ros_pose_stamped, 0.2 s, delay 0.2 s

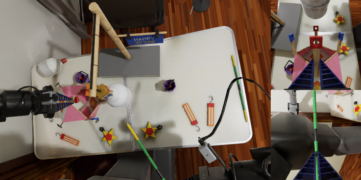R 65 -210 408, -18 97 -17, 8 -16 -98, 7. L 313 194 283, 7 -56 -83, -99 -12 0, 14. Camera 284 -201 903, 11 19 -98, 0 -98 -19
right_pose: {position: {x: 0.0652, y: -0.2105, z: 0.4082}, orientation: {x: -0.759, y: -0.087, z: 0.042, w: 0.644}}
right_gripper: {position: 0.0071}
left_pose: {position: {x: 0.3131, y: 0.1940, z: 0.2826}, orientation: {x: 0.716, y: -0.634, z: 0.220, w: 0.193}}
left_gripper: {position: 0.0137}

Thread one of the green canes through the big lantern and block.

right_pose: {position: {x: 0.0644, y: -0.2099, z: 0.4087}, orientation: {x: -0.759, y: -0.088, z: 0.043, w: 0.643}}
right_gripper: {position: 0.0000}
left_pose: {position: {x: 0.3175, y: 0.1530, z: 0.2835}, orientation: {x: 0.715, y: -0.633, z: 0.223, w: 0.196}}
left_gripper: {position: 0.0000}
